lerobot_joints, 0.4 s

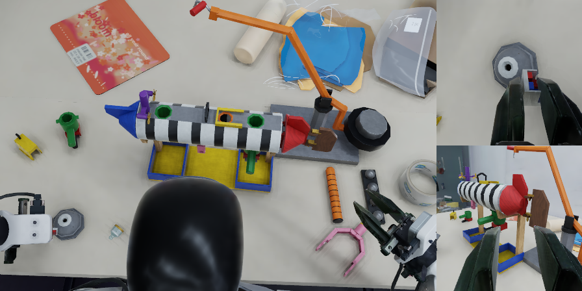R joints 25 -59 -14 3 83 -30 71, 207 -256 190, 68 70 21, 72 -70 1, 27. L joints 28 76 30 5 -14 -28 -66, 186 293 63, 33 -43 -84, -94 -6 -34, 13. Camera -101 -28 893, 50 1 -87, 3 -100 0
{"right_j1.pos": 25.0, "right_j2.pos": -58.9, "right_j3.pos": -14.3, "right_j4.pos": 2.6, "right_j5.pos": 82.5, "right_j6.pos": -30.1, "right_j7.pos": 70.8, "right_grip.pos": 33, "left_j1.pos": 27.9, "left_j2.pos": 76.0, "left_j3.pos": 30.3, "left_j4.pos": 4.8, "left_j5.pos": -13.7, "left_j6.pos": -28.0, "left_j7.pos": -66.0, "left_grip.pos": 16}

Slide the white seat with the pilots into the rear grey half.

{"right_j1.pos": 25.0, "right_j2.pos": -58.9, "right_j3.pos": -14.3, "right_j4.pos": 2.6, "right_j5.pos": 82.5, "right_j6.pos": -30.1, "right_j7.pos": 70.8, "right_grip.pos": 34, "left_j1.pos": 33.8, "left_j2.pos": 66.8, "left_j3.pos": 36.7, "left_j4.pos": -2.9, "left_j5.pos": -25.8, "left_j6.pos": -19.8, "left_j7.pos": -63.9, "left_grip.pos": 9}
